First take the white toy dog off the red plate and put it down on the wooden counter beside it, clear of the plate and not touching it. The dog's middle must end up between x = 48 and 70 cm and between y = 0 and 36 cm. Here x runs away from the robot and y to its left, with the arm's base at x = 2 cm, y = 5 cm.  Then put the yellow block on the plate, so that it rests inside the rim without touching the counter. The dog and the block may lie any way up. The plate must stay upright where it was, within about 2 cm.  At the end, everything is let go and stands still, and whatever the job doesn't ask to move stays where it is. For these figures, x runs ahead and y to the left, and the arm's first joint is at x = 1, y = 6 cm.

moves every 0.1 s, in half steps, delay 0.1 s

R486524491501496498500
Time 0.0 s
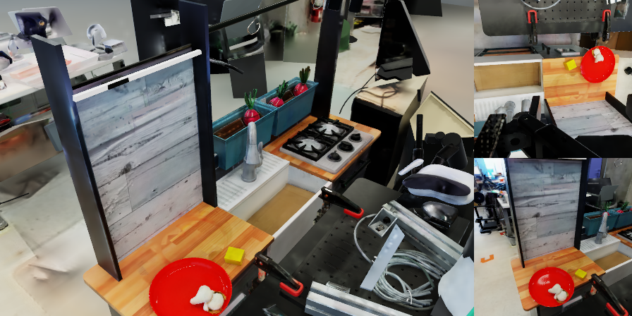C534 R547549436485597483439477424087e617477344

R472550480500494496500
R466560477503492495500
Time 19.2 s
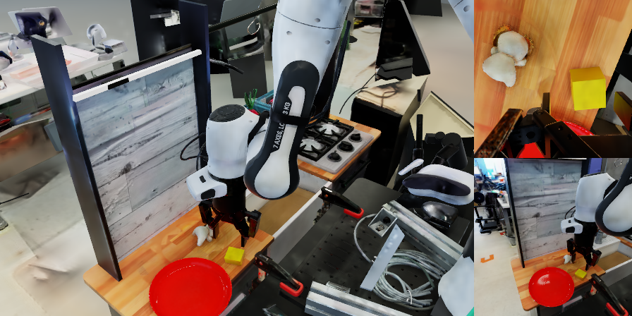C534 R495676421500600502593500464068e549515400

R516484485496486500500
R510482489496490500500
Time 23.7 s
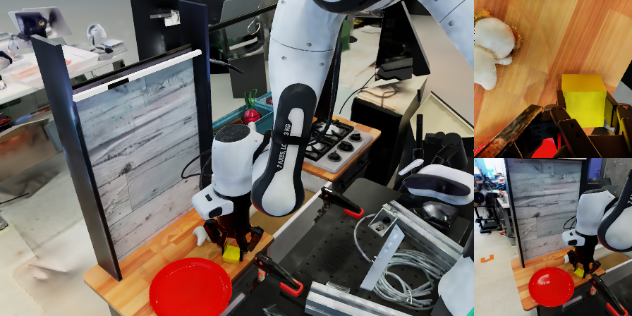C534 R496686419499600501596501471041e546523403

R519424493
R528446491498500495490
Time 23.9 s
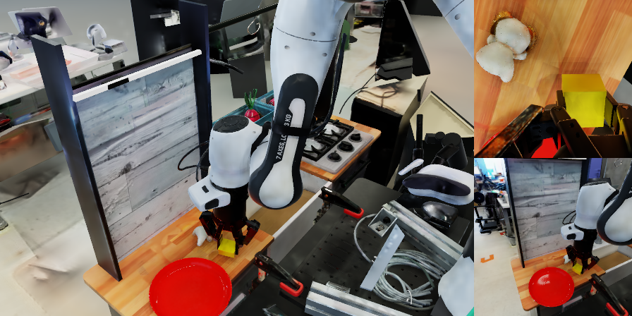C534 R494681420497600501596503471041e548520402

R530464488496500494490
R528472487496498494490
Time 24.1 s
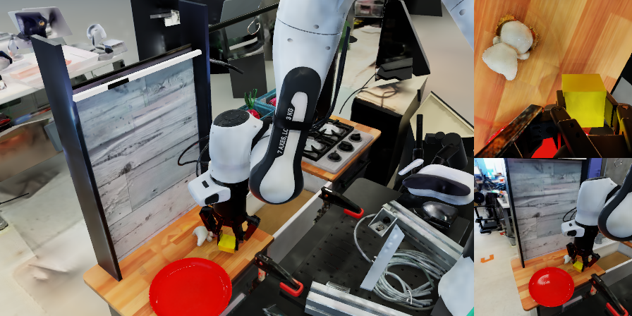C534 R494679420497600502596503471041e549518402

R523472489496498494490
R519474492498498495490
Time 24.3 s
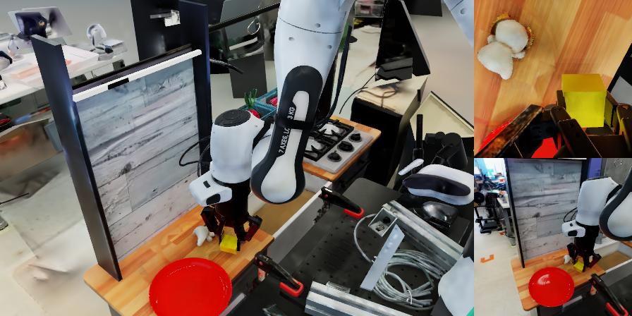C534 R496678420498600501596502471041e550517402

R512478497
R508486497
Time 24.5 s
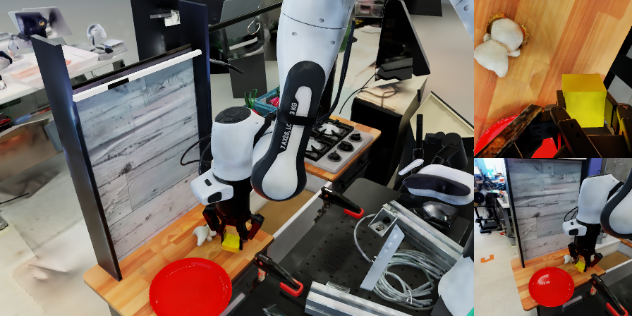C534 R497677419499600500596501471041e551515402

R503494499
hold
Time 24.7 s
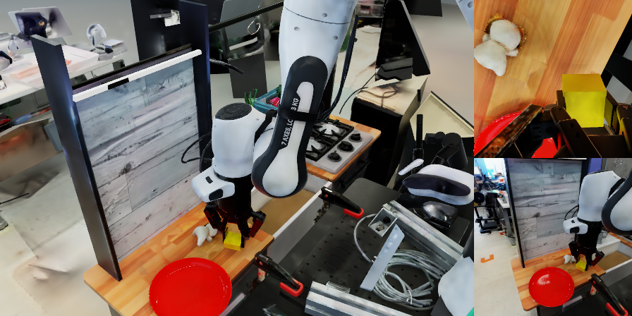C534 R498675419500600500596500471041e552513401

R497506501
R497506501
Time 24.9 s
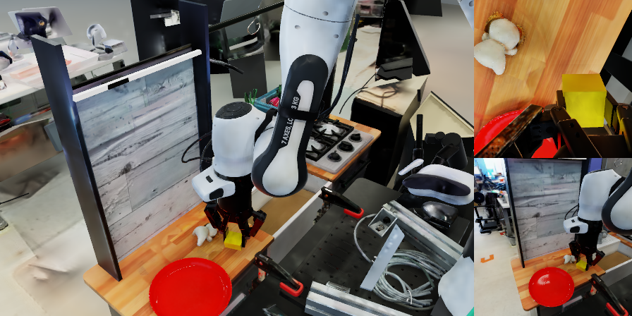C534 R498674419500600500596500472041e552513401

R497506501
R497506501
R497506501
R497506501
R497506501
R497506501
R496506503
R495506502
